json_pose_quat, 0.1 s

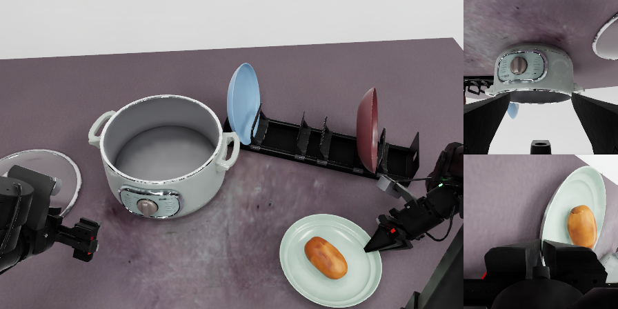R 199 -315 25, -12 66 -74, -13 73 67, 4. L 205 220 180, 67 -30 -68, 40 92 -1, 77. Camera -165 -5 753, 65 -5 -76, -7 -100 1
{"right": {"position": [0.199, -0.315, 0.025], "rotation": [0.034, 0.084, -0.929, -0.358], "gripper": 0.004}, "left": {"position": [0.205, 0.220, 0.180], "rotation": [0.391, 0.187, 0.897, -0.085], "gripper": 0.077}}

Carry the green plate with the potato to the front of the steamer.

{"right": {"rotation": [0.034, 0.083, -0.929, -0.358], "gripper": 0.000}, "left": {"position": [0.206, 0.217, 0.185], "rotation": [0.400, 0.189, 0.892, -0.093], "gripper": 0.078}}
